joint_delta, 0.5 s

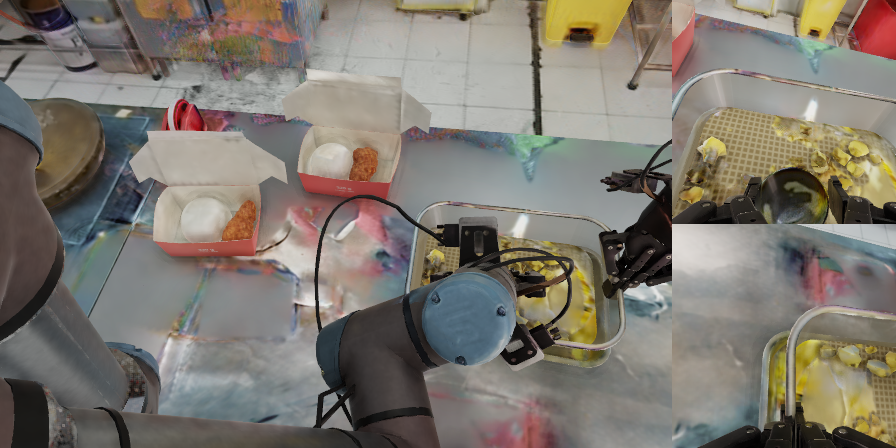R joints 73 -80 114 -103 -80 -20, 437 -255 102, -27 26 -92, 1 96 27, 4. L joints 20 -77 131 -168 -61 112, 422 -87 111, 57 -17 -80, 3 -97 22, 57. Camera 71 5 769, 52 19 -83, 20 -97 -9

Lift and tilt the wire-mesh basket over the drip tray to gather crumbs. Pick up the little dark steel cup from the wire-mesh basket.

R470363621355546458496 L495452509555514254460
